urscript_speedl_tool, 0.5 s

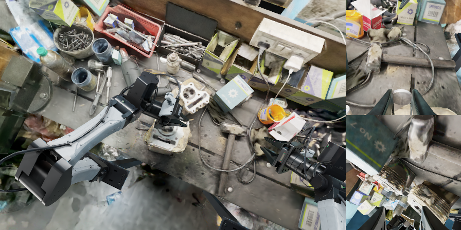R 313 680 28, -52 64 56, -26 51 -82, 34. L 36 670 101, 89 32 -34, -29 -19 -94, 18. Camera 844, 0 98 18, 100 0 0

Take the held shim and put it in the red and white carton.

speedl(in_tool([-0.042, 0.020, 0.014, 0.11, -0.24, -0.18]), a=5) # right
rq_move(168) # right
speedl(in_tool([0.029, 0.030, 0.099, -0.12, 0.29, -0.06]), a=5) # left
rq_move(242) # left
